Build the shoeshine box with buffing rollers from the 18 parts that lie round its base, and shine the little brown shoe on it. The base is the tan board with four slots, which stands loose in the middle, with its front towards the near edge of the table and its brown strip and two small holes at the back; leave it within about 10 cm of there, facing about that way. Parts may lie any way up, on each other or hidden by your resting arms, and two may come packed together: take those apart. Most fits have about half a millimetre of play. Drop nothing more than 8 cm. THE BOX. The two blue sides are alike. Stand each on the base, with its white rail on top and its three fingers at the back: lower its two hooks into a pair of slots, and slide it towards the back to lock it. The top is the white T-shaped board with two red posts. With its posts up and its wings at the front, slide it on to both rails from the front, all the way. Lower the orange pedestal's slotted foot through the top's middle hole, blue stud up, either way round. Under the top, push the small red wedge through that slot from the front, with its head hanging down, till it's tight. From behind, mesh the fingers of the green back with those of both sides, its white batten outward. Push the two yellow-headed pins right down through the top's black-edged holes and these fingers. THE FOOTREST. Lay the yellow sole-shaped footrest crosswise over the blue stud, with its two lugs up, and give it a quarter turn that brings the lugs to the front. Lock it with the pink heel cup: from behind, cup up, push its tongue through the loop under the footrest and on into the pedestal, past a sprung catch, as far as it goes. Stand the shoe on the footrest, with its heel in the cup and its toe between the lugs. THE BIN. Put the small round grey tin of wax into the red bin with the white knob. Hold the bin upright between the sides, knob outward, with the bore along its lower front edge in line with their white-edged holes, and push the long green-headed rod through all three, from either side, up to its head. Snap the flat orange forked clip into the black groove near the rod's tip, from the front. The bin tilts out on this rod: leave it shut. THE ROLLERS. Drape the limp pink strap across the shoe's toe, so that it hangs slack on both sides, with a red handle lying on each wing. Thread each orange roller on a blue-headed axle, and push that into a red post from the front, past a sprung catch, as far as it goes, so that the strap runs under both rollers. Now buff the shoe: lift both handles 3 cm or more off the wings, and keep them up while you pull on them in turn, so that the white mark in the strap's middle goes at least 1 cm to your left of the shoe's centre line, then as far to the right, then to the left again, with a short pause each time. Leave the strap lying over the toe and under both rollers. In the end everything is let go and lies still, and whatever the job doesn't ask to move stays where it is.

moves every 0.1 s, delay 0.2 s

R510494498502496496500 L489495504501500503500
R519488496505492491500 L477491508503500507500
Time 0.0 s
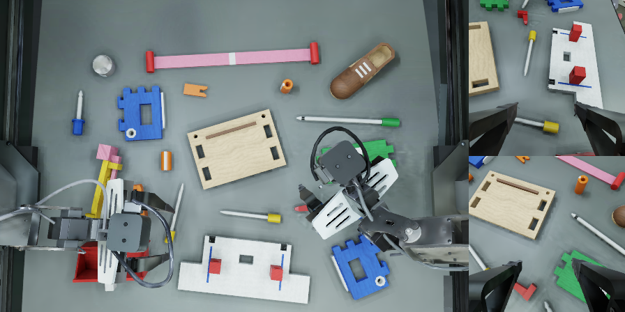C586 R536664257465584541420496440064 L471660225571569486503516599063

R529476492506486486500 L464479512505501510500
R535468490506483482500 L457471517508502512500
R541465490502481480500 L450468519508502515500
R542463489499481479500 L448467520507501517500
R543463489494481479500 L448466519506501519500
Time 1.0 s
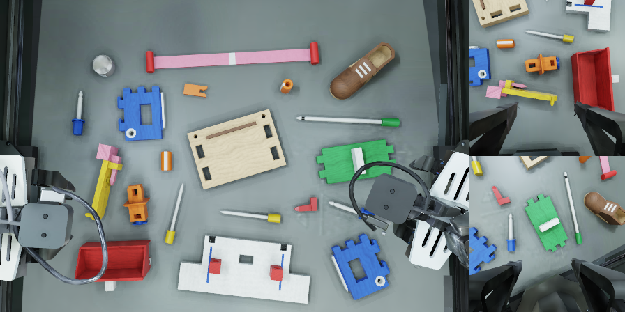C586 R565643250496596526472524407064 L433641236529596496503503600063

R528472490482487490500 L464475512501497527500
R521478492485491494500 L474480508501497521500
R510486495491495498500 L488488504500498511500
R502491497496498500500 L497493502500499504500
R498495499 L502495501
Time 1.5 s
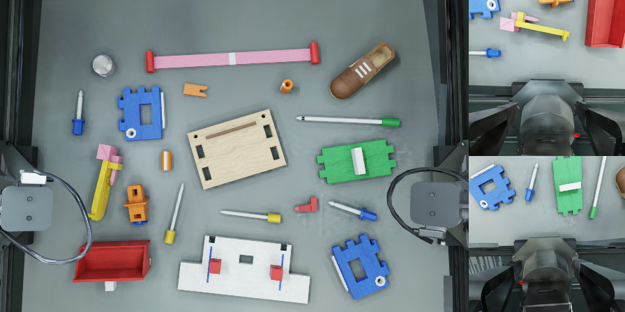C586 R580633246513599502497502400064 L414631241488599500499500600063

R497496500 L503496501500500499500
R497496499 L503497501
R497496499 L503497501
R497496499 L503497501
R497496499 L503497500
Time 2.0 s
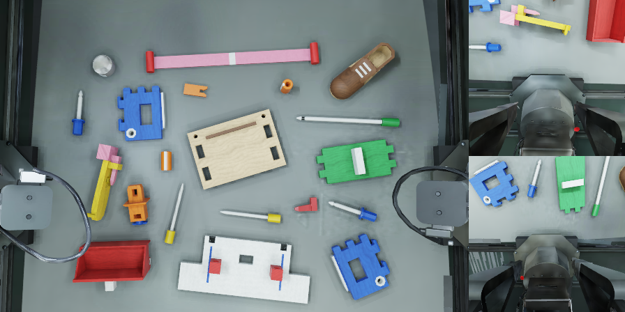C586 R580632246513599501498501400064 L414631241487599500499500600063

R497497499 L503497501
R497497499 L503496501
R496497499 L503497501
R496497499 L503497500
R497497499 L503497501
R497497499 L503497500
R497497499 L503496501
R497497499 L503497500
R497497499 L503497500
R497497499 L503497500
R496497500 L503497500
R496497499 L503497501
R496497499 L503497501
R497497499 L503496501
R497497500 L503497500
R497497500 L503497501
R497497499 L503496501
R497497499 L503497501
R497497499 L503497500
R497497499 L502497501
R497497500 L503497501
R497497499 L508498505498493501479
R497498500 L514499509497486502479
R498498500 L520505517496475505488
R498499500 L525510522495468508500
R498499500 L529515527493463510500
R498499500 L531517530492461510500
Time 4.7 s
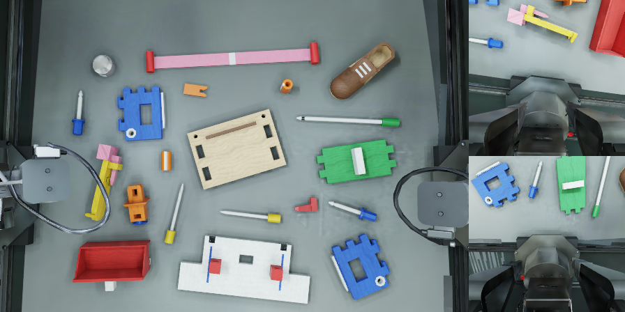C586 R580632246512599501498501400064 L418632244483598494480503598042

R498499500 L535519534492460508500
R498498500 L537521536492460507500
R498499500 L541523539492460506500
R498499500 L542524541492461505500
R498499500 L543524543493463503500
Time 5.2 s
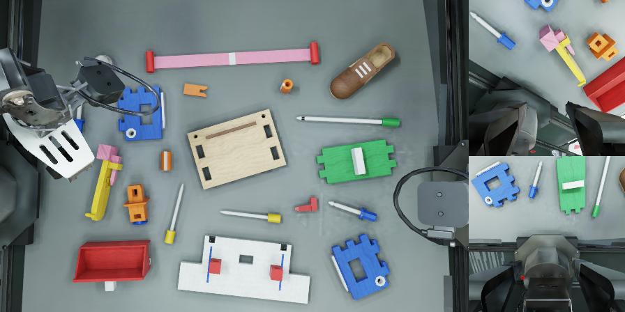C586 R580632246512599501498501400064 L433642257478593471427504569042

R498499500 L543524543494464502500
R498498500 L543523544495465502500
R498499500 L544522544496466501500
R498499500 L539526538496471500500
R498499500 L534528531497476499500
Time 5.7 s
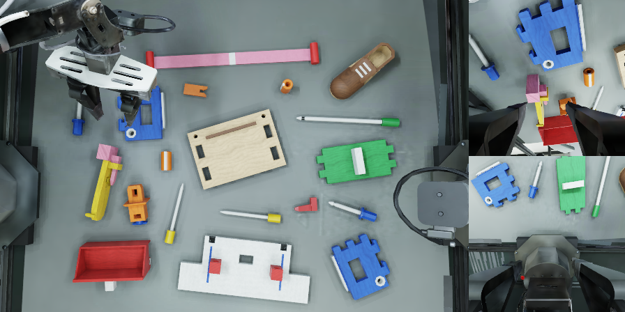C586 R580632246512599501498501400064 L453656276494588452401501514042

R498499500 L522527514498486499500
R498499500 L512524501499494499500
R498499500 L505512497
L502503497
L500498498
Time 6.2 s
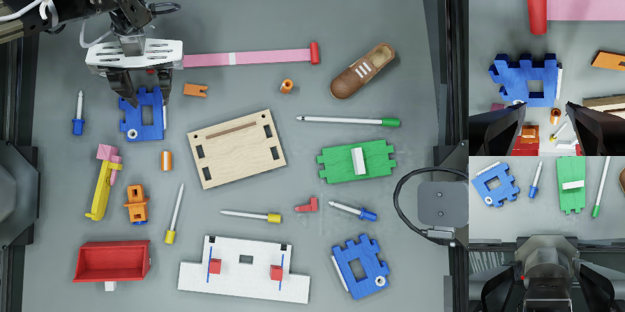C586 R580632246512599501498501400064 L462668283504586450400501493042

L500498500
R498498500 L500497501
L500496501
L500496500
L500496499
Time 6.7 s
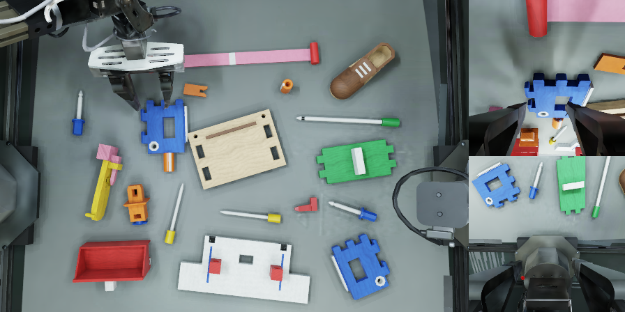C586 R580631245512599501498501400064 L462670282504586450400500493042

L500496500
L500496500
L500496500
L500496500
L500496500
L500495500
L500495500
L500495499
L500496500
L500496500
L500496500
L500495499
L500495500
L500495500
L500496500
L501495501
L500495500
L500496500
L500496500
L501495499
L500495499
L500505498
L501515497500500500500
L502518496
